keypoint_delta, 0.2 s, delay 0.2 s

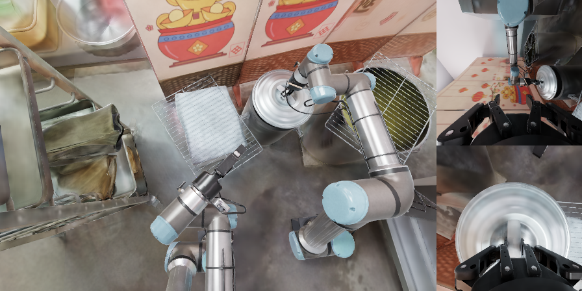R 388 871 454, 0 100 0, -79 0 -62, 31. L 99 562 111, 69 1 72, 0 100 -1, 68. Camera 1302, 6 97 22, 100 -6 0

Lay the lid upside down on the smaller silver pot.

R465426470476500481525500518 L500499500500505499500496499
